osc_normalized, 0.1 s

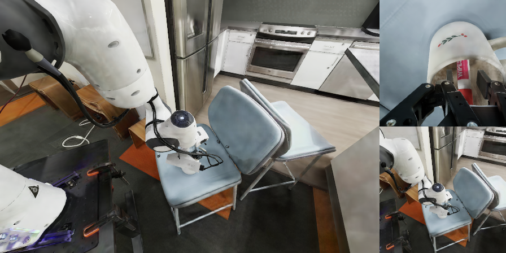R 553 27 79, 14 15 -98, -72 70 0, 38. Camera 390 -323 695, 30 64 -71, 90 -44 -1

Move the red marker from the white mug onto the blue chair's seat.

[-0.001, 0.000, -0.002, 0.000, 0.000, 0.000, 0.23]
